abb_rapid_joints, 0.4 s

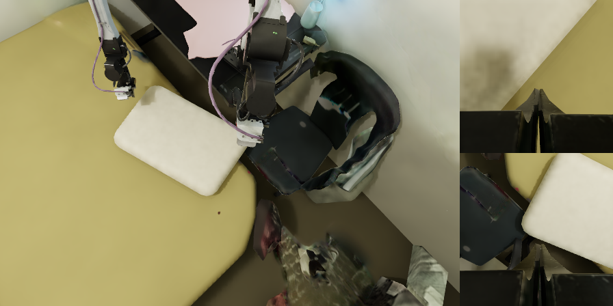R joints -144 94 94 -61 0 0, -303 -581 532, -40 -28 -87, -58 82 0, 0. L joints -137 156 94 2 -4 -9, -376 9 116, -32 -38 -87, -79 61 2, 0. Camera -538 -662 1111, 25 11 -96, 65 -76 8
T_ROB_R: MoveAbsJ [-144.2,94.0,94.0,-60.8,0.1,0.1], vmax, fine, tool0;
T_ROB_R: g_MoveTo 0.0;
T_ROB_L: MoveAbsJ [-137.0,156.4,94.0,1.8,-3.6,-8.8], vmax, fine, tool0;
T_ROB_L: g_MoveTo 0.0;

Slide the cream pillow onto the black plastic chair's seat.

T_ROB_R: MoveAbsJ [-144.6,100.1,96.1,-59.0,2.7,-0.4], vmax, fine, tool0;
T_ROB_L: MoveAbsJ [-133.2,153.5,93.2,-12.0,-13.0,-26.2], vmax, fine, tool0;
